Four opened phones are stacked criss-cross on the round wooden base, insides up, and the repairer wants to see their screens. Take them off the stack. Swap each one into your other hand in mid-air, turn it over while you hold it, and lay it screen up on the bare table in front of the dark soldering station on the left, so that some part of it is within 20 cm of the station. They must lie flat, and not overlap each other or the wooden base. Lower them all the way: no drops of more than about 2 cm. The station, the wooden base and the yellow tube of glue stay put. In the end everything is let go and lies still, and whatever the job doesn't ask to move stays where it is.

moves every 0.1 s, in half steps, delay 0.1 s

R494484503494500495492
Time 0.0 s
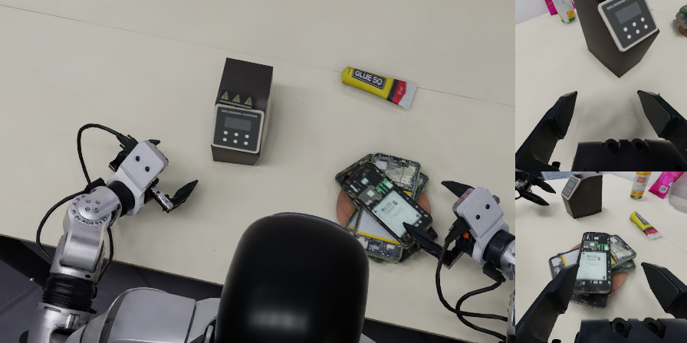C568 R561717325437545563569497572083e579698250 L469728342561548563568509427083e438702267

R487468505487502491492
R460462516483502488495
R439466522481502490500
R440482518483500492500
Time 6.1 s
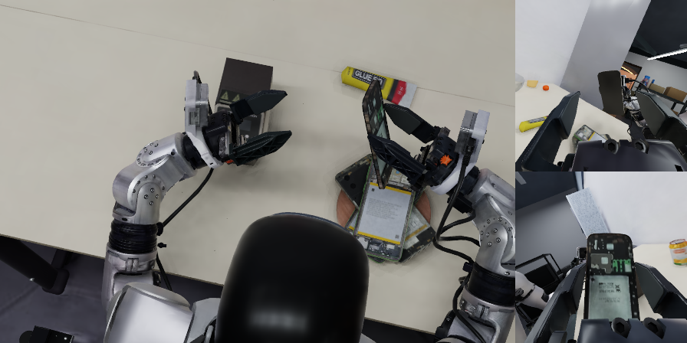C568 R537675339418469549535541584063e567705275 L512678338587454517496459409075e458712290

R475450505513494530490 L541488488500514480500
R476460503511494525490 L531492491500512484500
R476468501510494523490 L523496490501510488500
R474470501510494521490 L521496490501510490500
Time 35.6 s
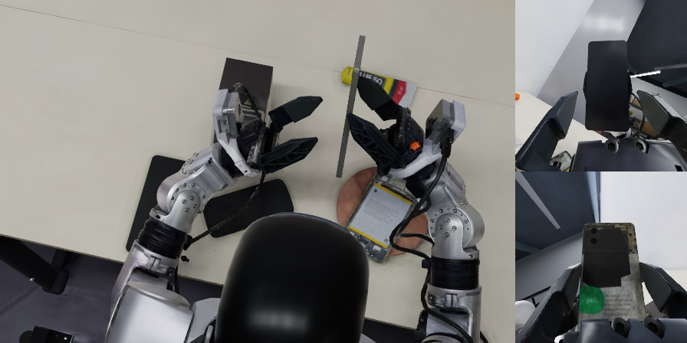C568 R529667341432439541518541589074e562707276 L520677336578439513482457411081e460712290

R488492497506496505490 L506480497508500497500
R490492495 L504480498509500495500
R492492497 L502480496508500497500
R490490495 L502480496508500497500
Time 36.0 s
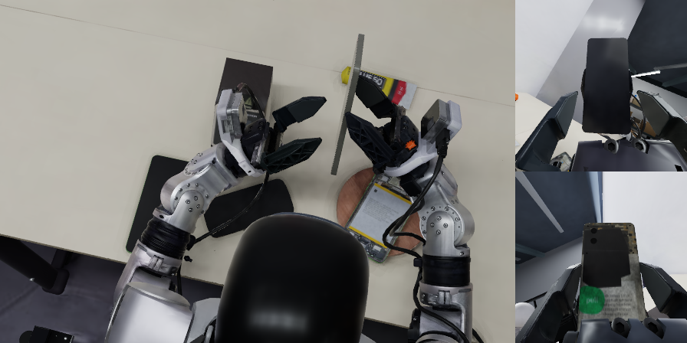C568 R529667342434437541517540590074e561708277 L521677336578439513482457411081e461712290

R490490495 L502480496509500495500
R492492495 L502484498506500497500
R494494495 L500490498
R498496498
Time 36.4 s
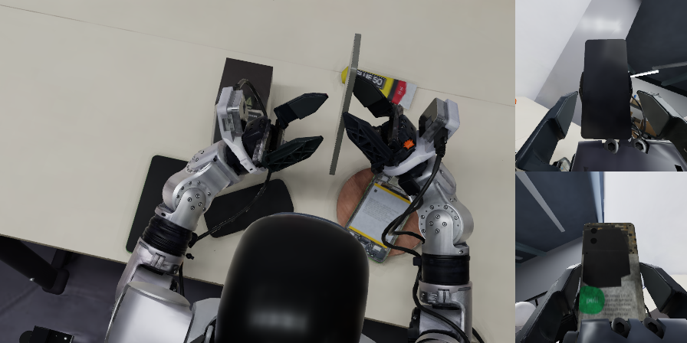C568 R528666341433437539516539590074e561708277 L521675336577438512481460410081e461712291

hold
hold
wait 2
L506502501502502500500
L510504501504506500500
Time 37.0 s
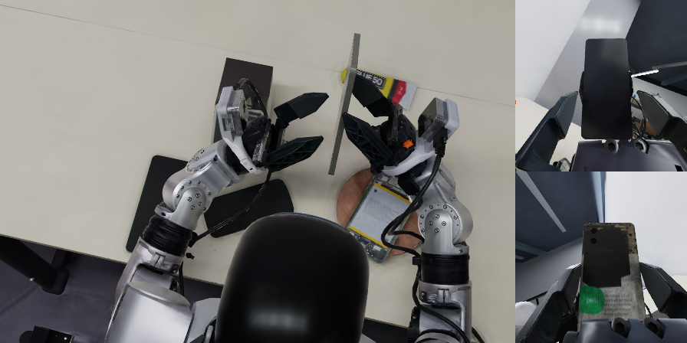C568 R528666341433437539516539591074e560708277 L521675335577437510481461410081e462712291

L516504502
L518506500
L514504499
L514502499
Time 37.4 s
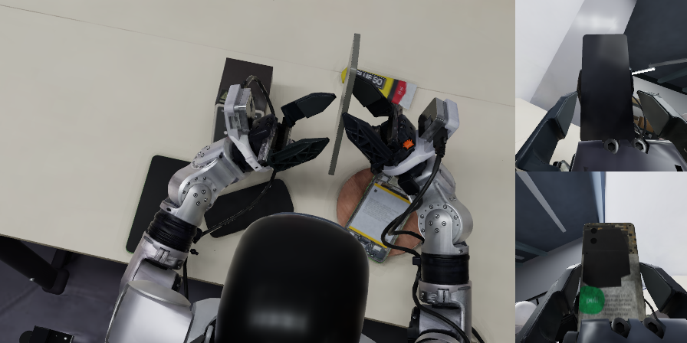C568 R528666341433437539516539591074e560708277 L524675335578437507478463410081e463712293

L514502499
L518500498
L512500499
L508500501
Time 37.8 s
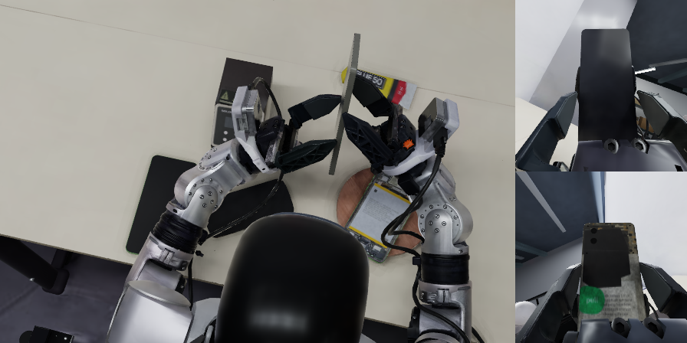C568 R528666341433437539516539591074e560708277 L526675335578437508479463410081e464712293

hold
hold
hold
hold
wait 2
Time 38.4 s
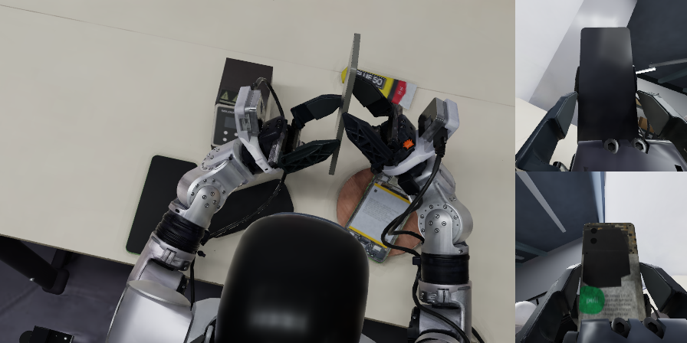C568 R528666341433437539516539591074e560708277 L526675335578437508479462410081e465712293

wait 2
L500500500500500500460
L500500500500500500460
L500500500500500500460
L500500500500500500460
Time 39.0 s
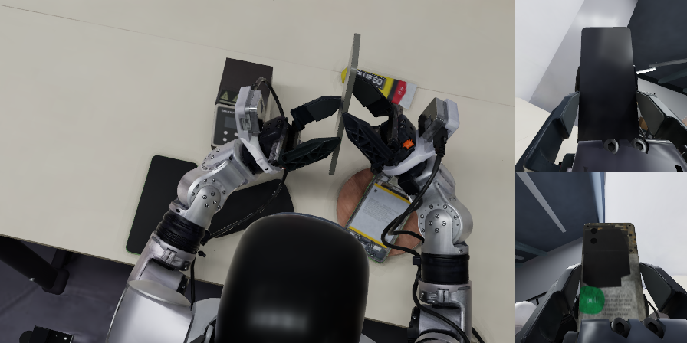C568 R528666341433437539516539591074e560708277 L526675335578437508479462410074e465712293

L500500500500500500460
R506500499500500500514 L496500500
R510500497500500500510 L492500501
R524502497492508495508 L470504503497494508490
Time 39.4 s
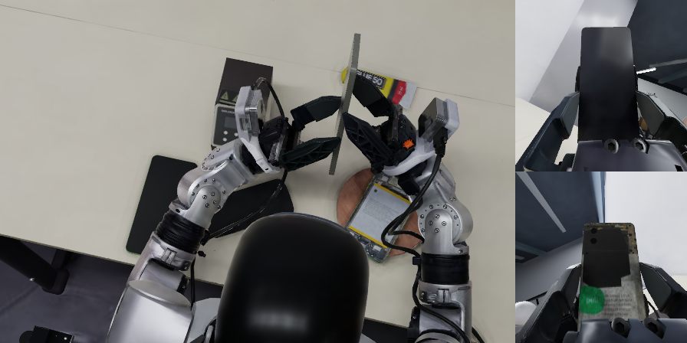C568 R528665341433436538515538591081e561708276 L526675335578438508479462410074e463712292

R532510497483516488500 L449506505494488517490
R539522494476522481500 L427506502490484523490
R539532492472524479500 L420502498489484527490
R527524495480518484500 L444496496492490515490
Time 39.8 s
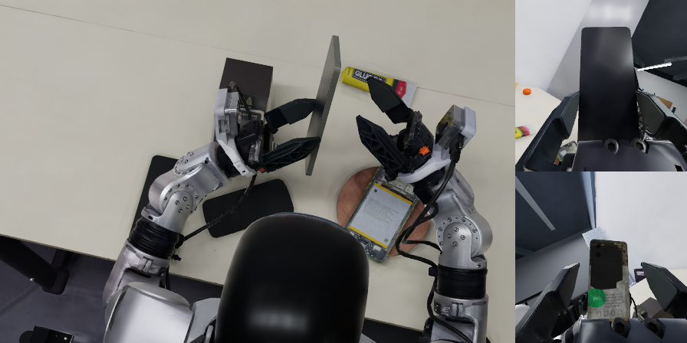C568 R535668340433447553529547584082e565707272 L516680336586452520495454411074e455711288

R523528494480518484500 L444498494494490515490
R526538497474522481500 L434504495492486519490
R523534496479518486500 L444506496494488517490
R521532496479518486500 L444500494494488517490
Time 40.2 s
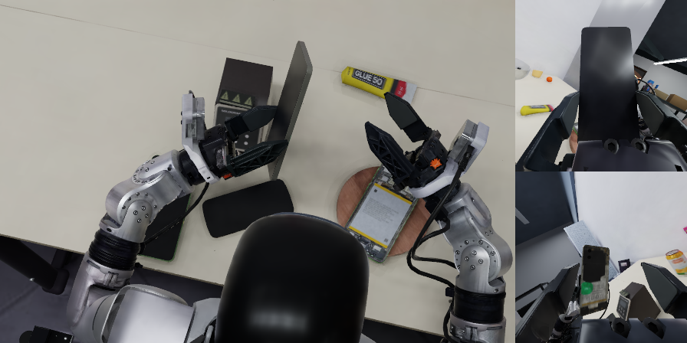C568 R538673339435461565542553574082e568707265 L507682336589465528508449414074e445707283

R523542496476522481500 L436506493492486521490
R519538496480518484500 L446508494492488519490
R519538496478520484500 L444504494494488517490
R523546496474524481500 L434510495492484521490
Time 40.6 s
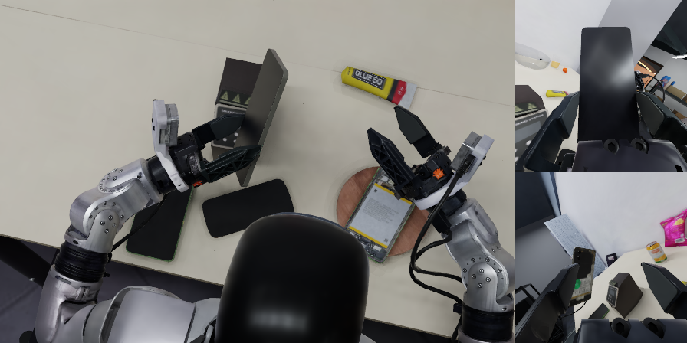C568 R541677338440473575554556563082e570707261 L498685335591478536519446418074e438702277

R519540496477518486500 L446508496494486519490
R519540496478518484500 L444504496496486518490
R521548496474522481500 L436510495494486523490
R517542494480518484500 L446512496494488519490
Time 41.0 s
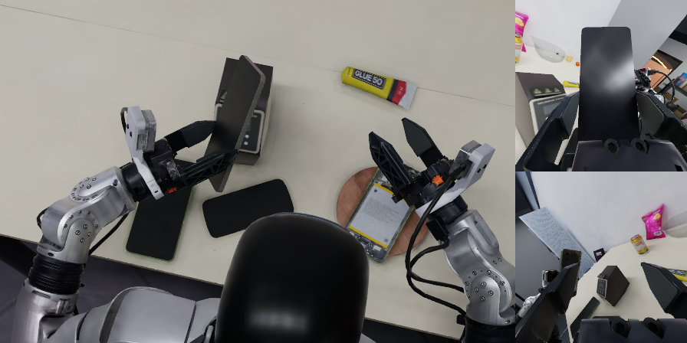C568 R543684338447490584566558548082e571707257 L488690334589495546536445424074e434697272

R517544494478520484500 L444508496496488520490
R523552494474524479500 L434514495494484523490
R519544494478520484500 L444514496494486519490
R517544494476520481500 L444514498496486522490
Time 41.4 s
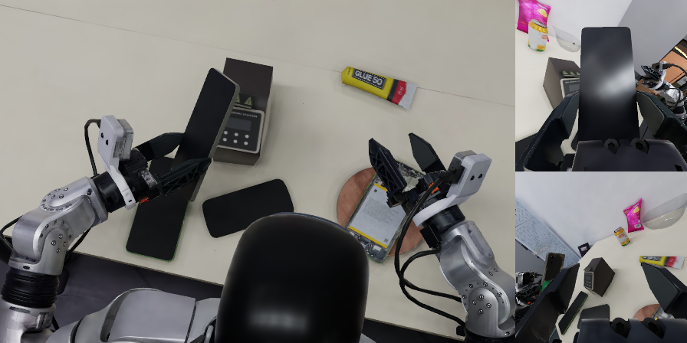C568 R545689337457504590575556534082e571706255 L479694333585509552548446431074e430692266

R519554494472524481500 L434520497493484525490
R513546493478518484500 L444520498492486523490
R513550491476518483500 L442518500494486523490
R517558492472522481500 L436524497493484527490
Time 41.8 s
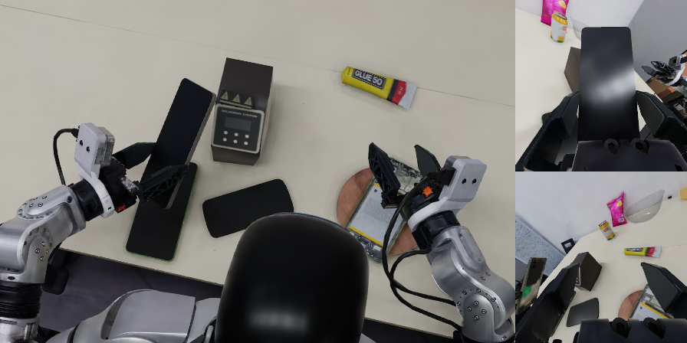C568 R547695337468517593583552519082e571706254 L471697332580521556558449436074e429688262

R513548491475518485500 L444522498494486523490
R513548491476518483500 L444522498495486526490
R515552492472522479500 L436528497493484527490
R513544493478518484500 L446524496494486523490
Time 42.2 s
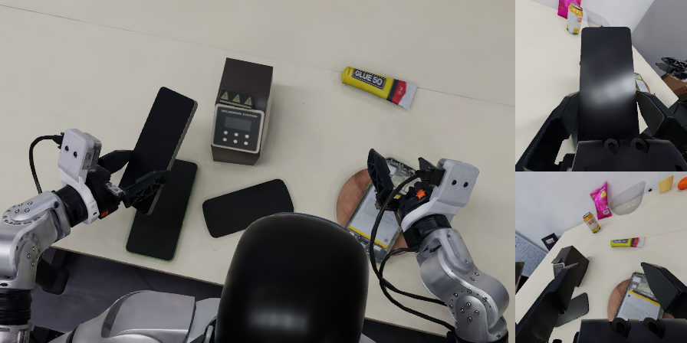C568 R549702336481533593589545502082e570707256 L462704331570536561571456445074e429685260

R511548491476518483500 L444528498493484525490
R515556490472522479500 L438534498491482529490
R511546491478518484500 L446530498491486525490
R513550491476520481500 L446534496491484525490
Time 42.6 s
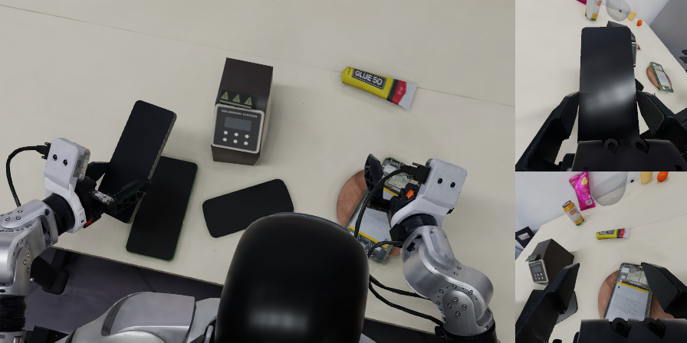C568 R549708335493545589592538488082e568708259 L454710330560549564580463453074e428683257

R519556490472524479500 L440542498491482529490
R517546492478518482500 L450534497494486523490
R517550490476520479500 L454540497493486525490
R519552490474524477500 L452546497491482527490
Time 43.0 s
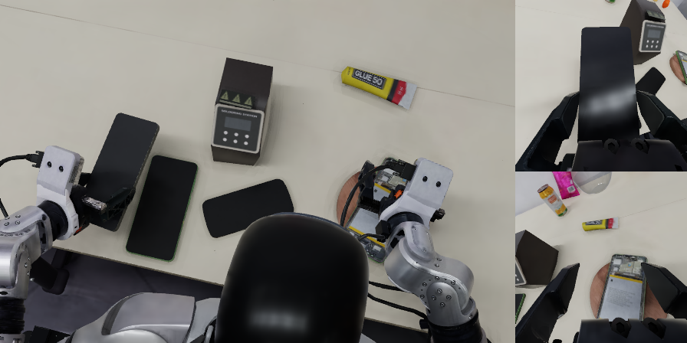C568 R550714335506555583593528475082e565710262 L448717329549558565587471460074e429683257

R515546492478520482500 L456542495491484525490
R515542490478518482500 L466538496492488523490
R515538492480518482500 L472536497494488523490
R513536493480516482500 L474536497494488523490
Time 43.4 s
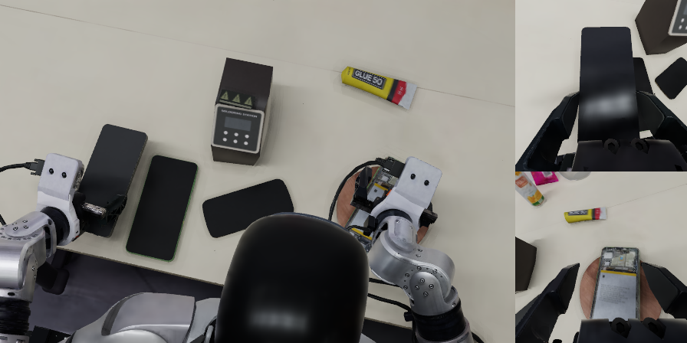C568 R551720335519563575591517463082e562711266 L443725329535568565593481469074e429684257

R515532492482514482500 L478528496494490519490
R513528491482514484500 L480524496494490519490
R511524491484514484500 L482520496494488519490
R511520491484514484500 L484516498494488519490
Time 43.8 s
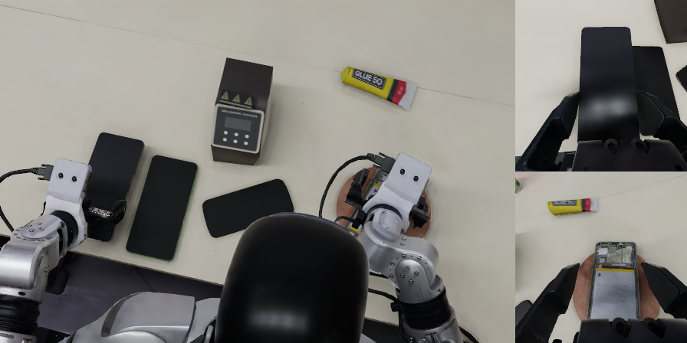C568 R551723334528568568589508455082e558712269 L442730328525573564596490474074e429685257

R511516491487512487500 L486510497495492514490
R513516493491508489500 L488510497495496508490
R521518492495506489500 L490512497
R513522491495502493500 L488514499
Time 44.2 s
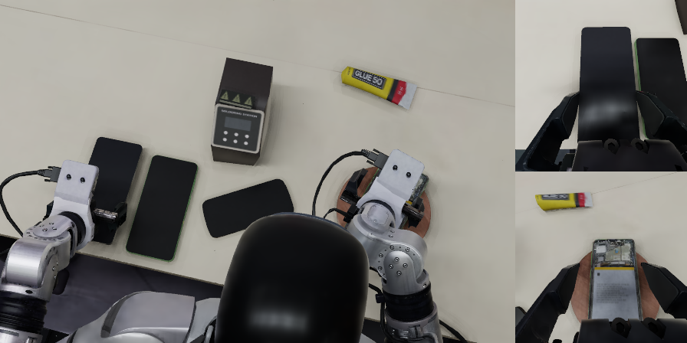C568 R552725334534569564587502452082e552713270 L442733328520576562597493477074e430687258

R509518493496502496500e485506488 L486506501
R507512493496502496500e485506492 L486500501502496504490
R509510493497502494500 L486496501
R509508493497502494500 L486494501
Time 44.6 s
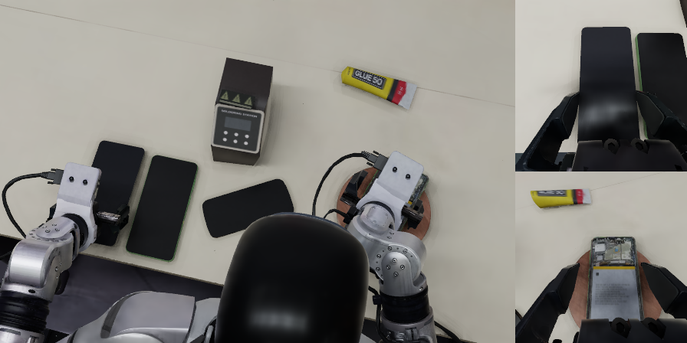C568 R552726334534569564587502451082e551713269 L442735328520576562597493477074e430687258

R507508493496502496500 L488494503
R507508491496502496500 L488494503
R505506492 L488494503
R502504496 L492496501
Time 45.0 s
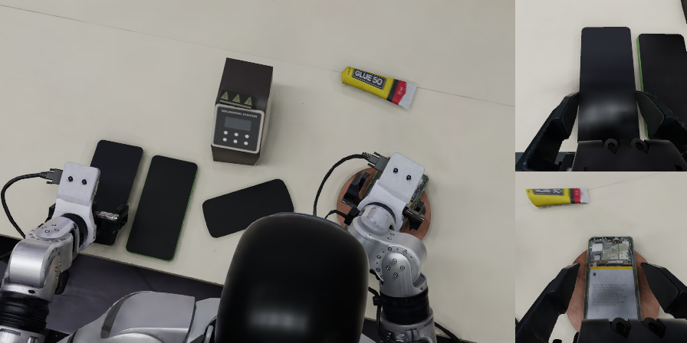C568 R553727334535570563587500451082e551713269 L441734328519576562597494478074e430687258

L494498501
hold
hold
hold
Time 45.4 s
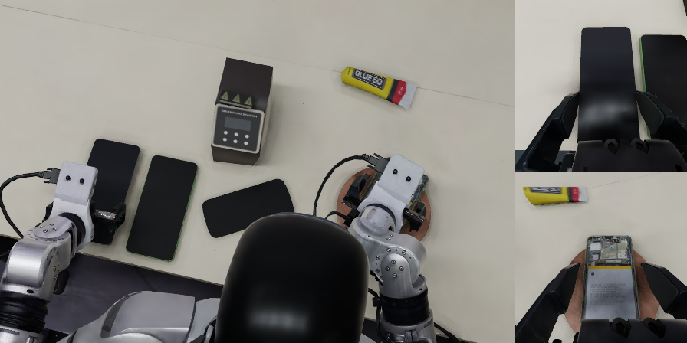C568 R553727333536569562587500451082e551714268 L440734328518576562597495478074e430687258

hold
R500504500502500500500 L500508500
R500508498506502499500 L500516500
R500508498506502499500 L500518498
R500506502 L504518496
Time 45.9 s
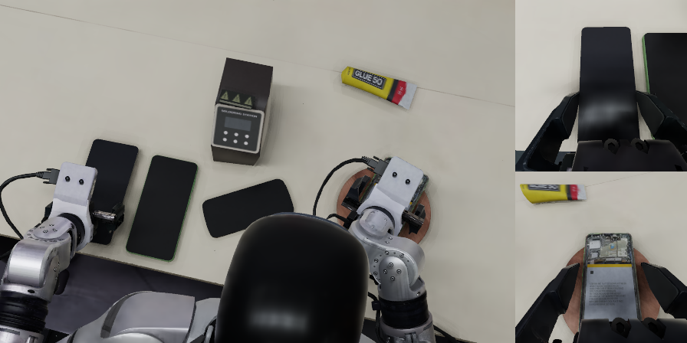C568 R553729333537568563586500450082e550714267 L439735328517576562598496479074e430687258

R500508504e481504492 L504518498
R500510502e477504494 L504516498
R504512498 L502512496
R508512501 L503510494
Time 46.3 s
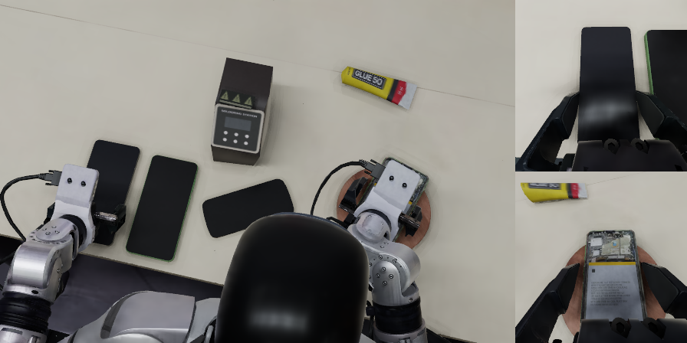C568 R553730333537567564587500450082e549715265 L440737329517575564597496478074e430688258

R504512500 L503508492
R502506500 L503508492498500500514
L503508492498500500509
Re490502499 L503508494498500500508
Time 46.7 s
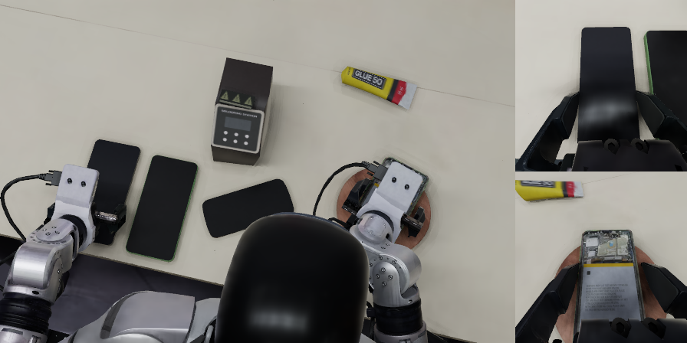C568 R554731333538567564586500449082e549715265 L440737329518575564597496478081e430688258

Re490502499 L501506494
L501506494
L501506494
L501506494
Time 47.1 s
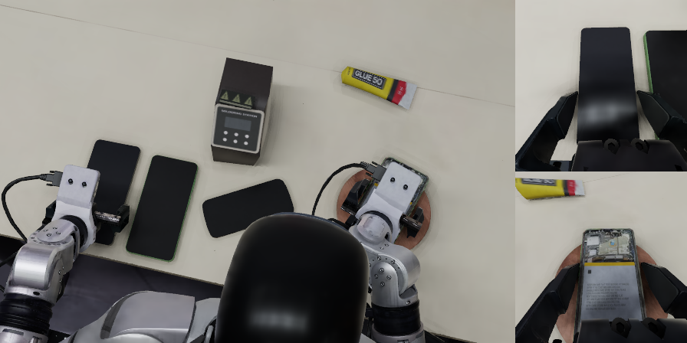C568 R553732333537567564586500450082e548715264 L440737329517575564597496478081e430689258

L501506494
L501504494
L500504496
L500504496
L500504496
L500504496
L500504496
L500502496
L500502496
L500504496
L500504496
L500504496
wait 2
R498500500500500500460 L500492498
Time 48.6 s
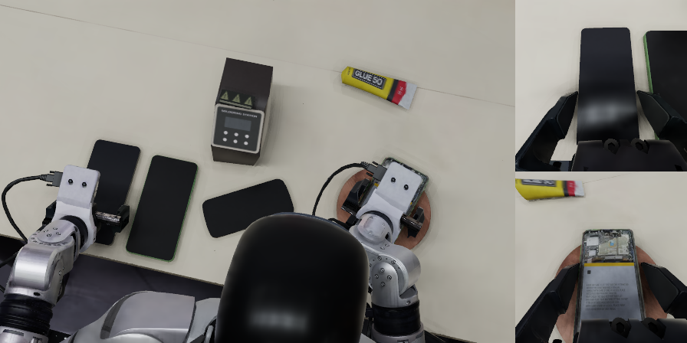C568 R553732333537567564586500450082e548715264 L440737329517574565598496478081e430688258

R498500500500500500460 L498480498
R500500500500500500460 L500468500501506492500
R500500500500500500460 L503454506508510483500
R500492500500500500460 L514430520519516474500
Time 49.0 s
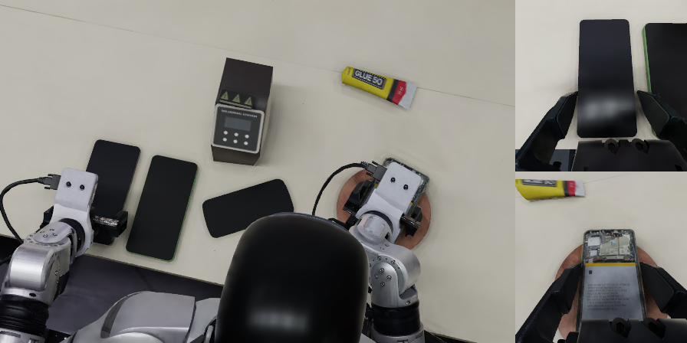C568 R553732333537567564586500450076e547715265 L440736326522577560597491476081e430686257

R500482500 L521412526523516468500
R498468502507492507490e486500503 L533406528526518466500
R495456508519484514490e497502494 L539406528524518466500
R495446508526478519490 L547410527523520468500
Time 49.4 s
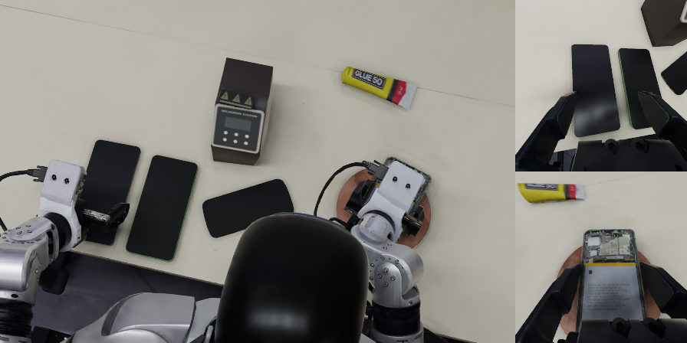C568 R553728333533567567588504453076e547715264 L445724327541565563591475466081e429683256

R495440506530474521490 L550412525523520468500
R487436507534472524490 L554418524522520466500
R485434506534472526490 L558420524522518466500
R485432508534472526490 L560422524522518466500
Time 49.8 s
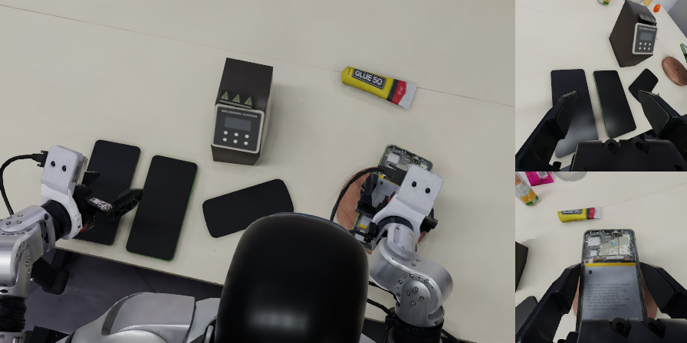C568 R553719333515556581592522468076e551715261 L454713330560550563580462454081e428683258

R485432508534472526490 L562424521522518466500
R485434506534472526490 L564426519522520466500
R483432508534472526490 L567430517520520466500
R485430508535472526490 L569432517520520466500
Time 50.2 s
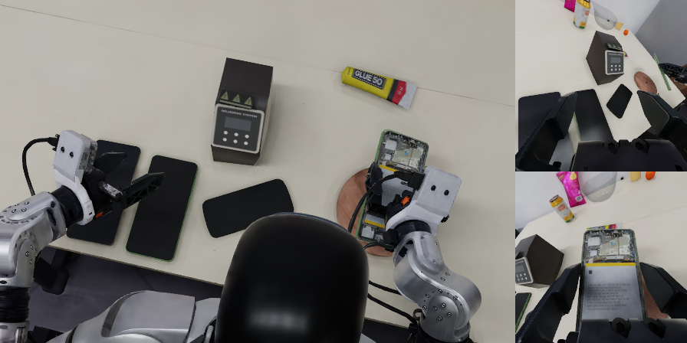C568 R550708335494541591592538489076e556714258 L464703332574532559566452443081e428686262

R485432508535472526490e530490485 L569432515520520466500
R485432506533472528490 L571434515520520466500
R485432508533474528490 L569436515520518466500
R485432508533474528490 L569440513520518466500
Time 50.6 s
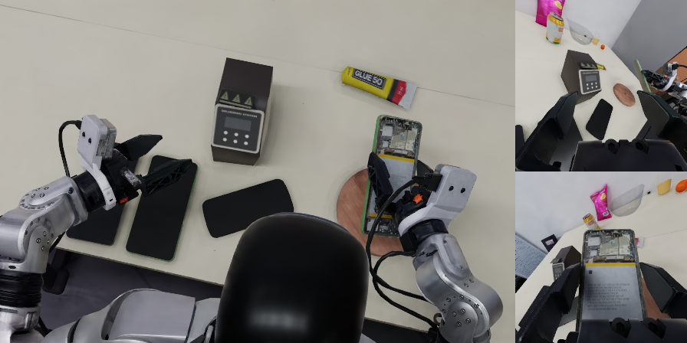C568 R547698335473522594585551513076e560712257 L476694335585512551549446432081e430690268

R487432509535474526490 L569442511520518464500
R487432511534474526490 L571444511520518464500
R489434511534474524490 L571444510518518464500
R487434511534474524490 L571448510518518466500
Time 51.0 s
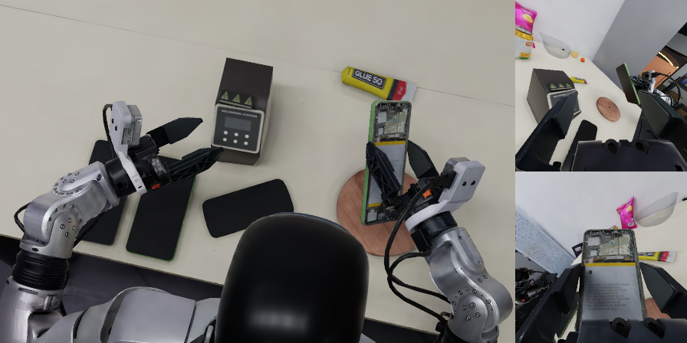C568 R543688337456499590573558537076e561712259 L489687336591490541529445422081e433696275

R487436509534476524490 L569450509516516465500
R485436508534476526490 L569454509516516465500
R481438508534474526490 L569458509517516468500
R479440508534474526490 L572460506517516468500
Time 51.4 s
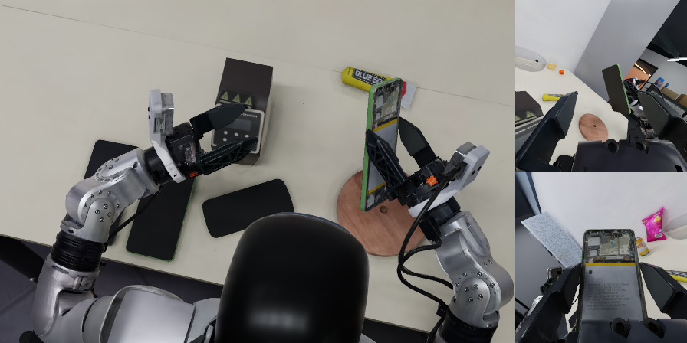C568 R540678339444475579557558558076e560712263 L502680337590468530509446416081e441703283

R477442508532474523490 L570462503517516468500
R485460506522484516490 L548472501514510477500
R485466506521484514490 L540476500514508479500
R483466504521484514490 L538476498514508479500
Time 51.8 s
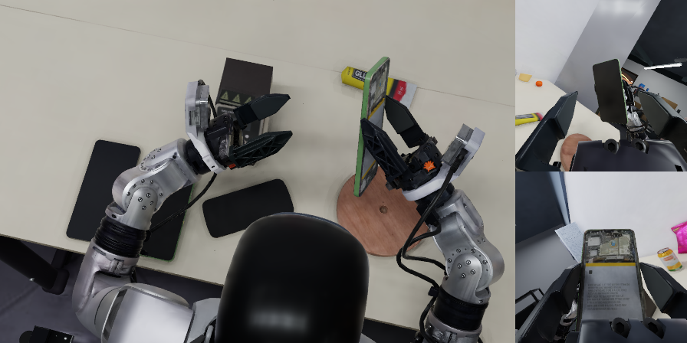C568 R536672340439459568543555572076e559711269 L512677337586454521494450414081e450708289

R479462506522484516490 L540472498516510478500
R490474503515490510490 L524478499513506487500
R488478503515490510490 L516482498511504487500
R488478503515488510490 L512480497511504487500
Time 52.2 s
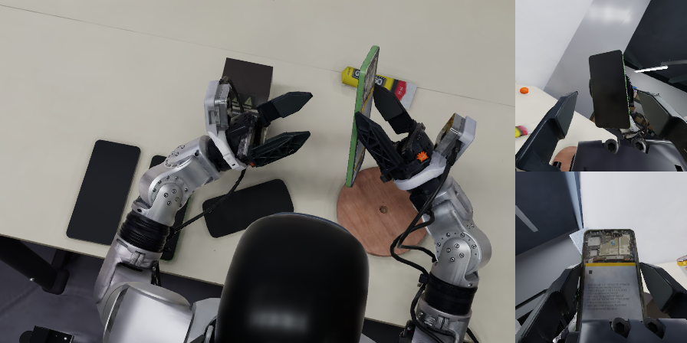C568 R533668341437449559534550580076e556711273 L517677337583446515486454412081e455710292

R484478502517488512490 L512476497512506485500
R488480503515490510490 L510478497513504487500
R488482501513492509490 L508478497511504487500
R488484501517488510490 L512480497511502491500
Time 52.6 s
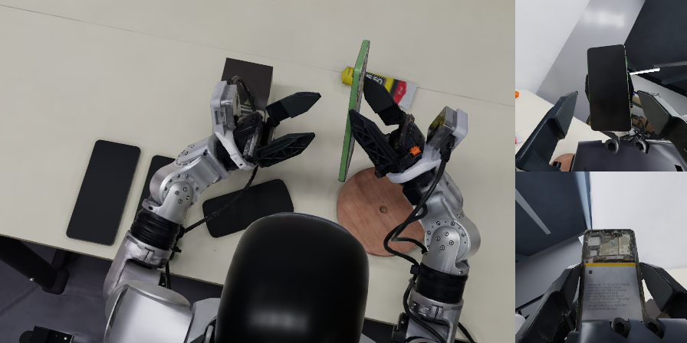C568 R530666341437441551526546585076e555711275 L519676337580441511480457412081e458710292

R488486501519486512490 L515480495509500493500
R488488503519486512490 L515478495509500495500
R494490501513492507490 L508478497509498495500
R498490500508496503490 L504478498508498497500
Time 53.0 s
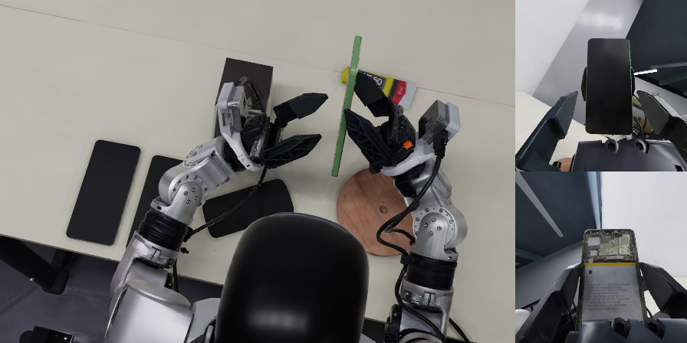C568 R528666342438434541517540590076e553710278 L521676336579440510479457412081e460711293

R500490498 L502478498508498497500
R500488498 L500478496508500497500
R500488498 L500478496509500495500
R500488498 L500478496509500495500
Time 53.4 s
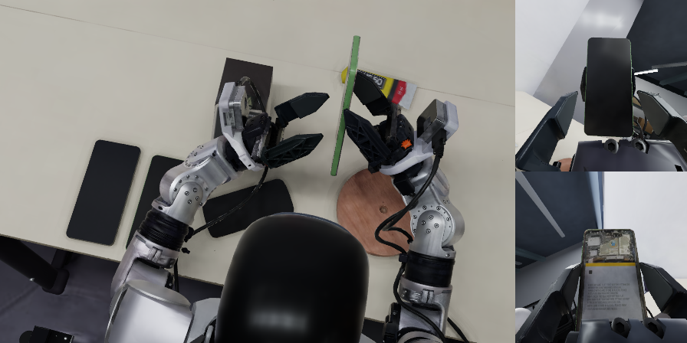C568 R528665342437434541517540590076e553710278 L521676337579440510479458412081e460711293

R500490498 L500482498508500497500
R502494498 L500488498
R502496498 L500494498
hold
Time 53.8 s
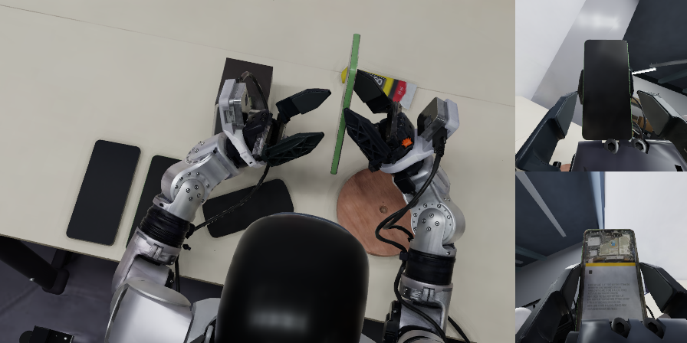C568 R528664342437433540516539591076e553709279 L521674336579439508479461410081e460710294

hold
hold
hold
L506500501498496498500
L510500501498492496500
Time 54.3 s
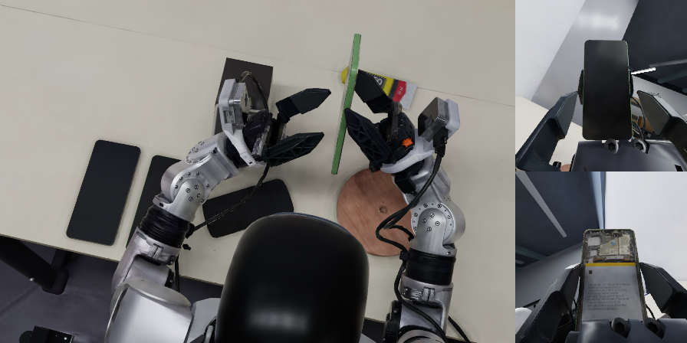C568 R528664342437433539516539591076e553709279 L522674336578438508479461410081e461711294

L516500500498492496500
L518502498
L518502498
L518502498
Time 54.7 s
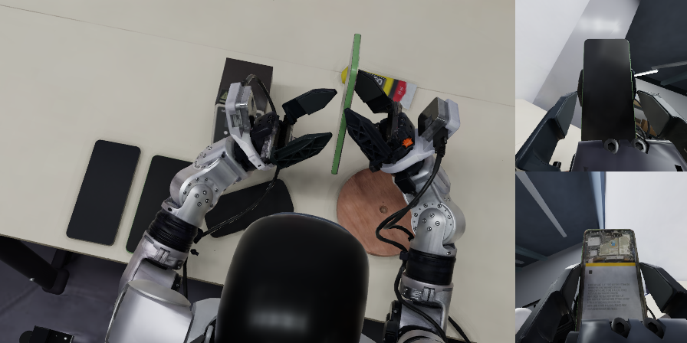C568 R528664342437433539516539591076e553709279 L524674336577437511481461410081e463712293

L519500496
L518500498
L514500499
L508500499
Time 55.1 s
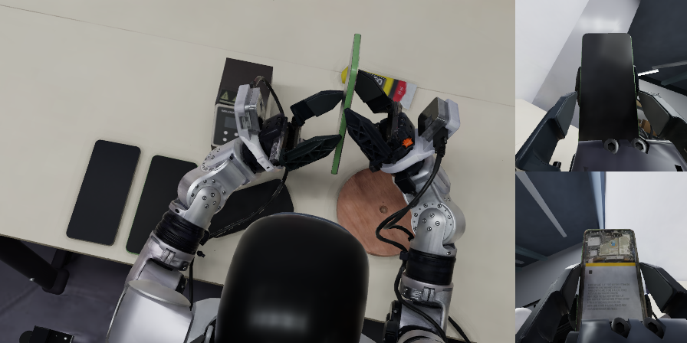C568 R528664342437433539516539591076e553709279 L527673335577437511481462409081e464712293

L504502500
hold
hold
hold
hold
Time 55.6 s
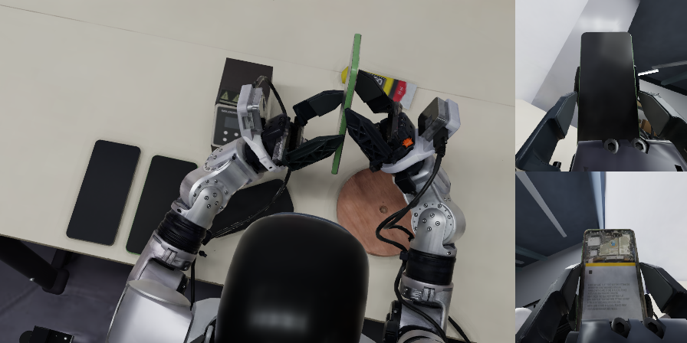C568 R528664342437433539516539591076e553709279 L527673335577437511481462410081e465712293

hold
hold
L500502500500500500460
L500502500500500500460
L500502500500500500460
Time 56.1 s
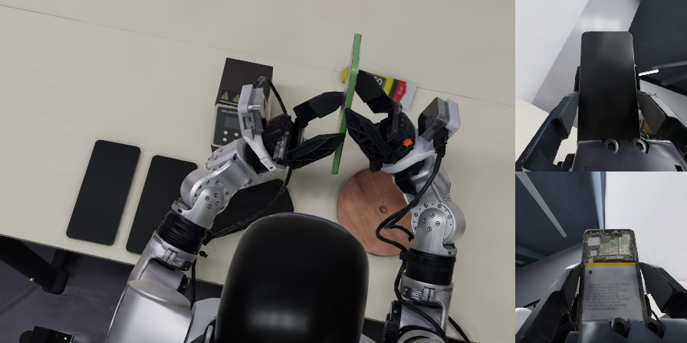C568 R528664342437433539516539591076e553709279 L527673335577437511481461410076e465712293

L500502500500500500460
L500502500500500500460
R504500498500500500514 L496502502
R510498497500500500507 L492502501
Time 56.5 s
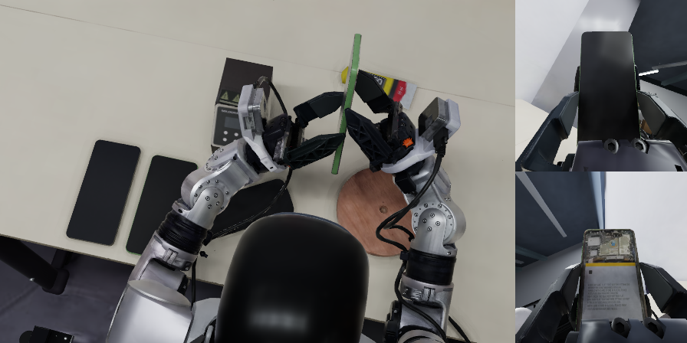C568 R528664342437433540516539591076e554709279 L527673335577437511481462410076e464712293

R529500495500500502506 L474506499505504513490
R541502492 L458506496510506521490
R555508492 L450514479515510530490
R563514493 L454518461515512532490
